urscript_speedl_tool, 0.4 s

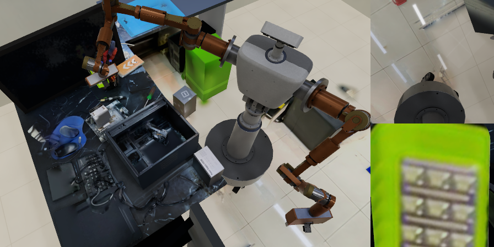R -447 1014 881, -37 79 49, -80 0 -61, 65. L 503 1196 191, -7 99 -11, -100 -7 -6, 84. Base. Camera 1285, 0 86 51, 100 0 0

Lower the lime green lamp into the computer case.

speedl(in_tool([0.169, -0.007, -0.202, -0.03, 0.01, -0.02]), a=5) # right
rq_move(92) # right
speedl(in_tool([0.000, 0.000, 0.000, 0.00, 0.00, 0.00]), a=5) # left
rq_move(1) # left
set_base([0.000, 0.000, 0.000])
